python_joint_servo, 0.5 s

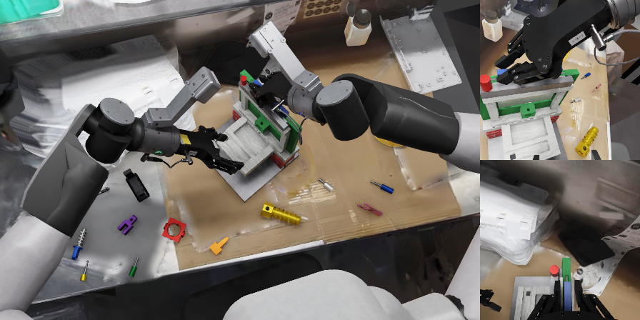R joints 65 55 -67 -115 112 42 -50, 505 -120 235, 64 26 -72, 36 -93 -1, 18. L joints -72 39 80 -89 -56 44 -52, 406 -21 194, -15 -70 -69, -95 -8 29, 70. Camera 108 61 1099, 29 -10 -95, -34 -94 0
right.servo_j([1.132, 0.967, -1.167, -2.015, 1.951, 0.730, -0.881])
right.gripper.move(0.018)
left.servo_j([-1.263, 0.679, 1.391, -1.562, -0.972, 0.762, -0.909])
left.gripper.move(0.070)

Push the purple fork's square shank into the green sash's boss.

right.servo_j([1.156, 1.029, -1.135, -2.095, 2.040, 0.742, -0.929])
right.gripper.move(0.017)
left.servo_j([-0.928, 1.032, 1.347, -1.720, -0.931, 0.154, -0.719])
left.gripper.move(0.040)
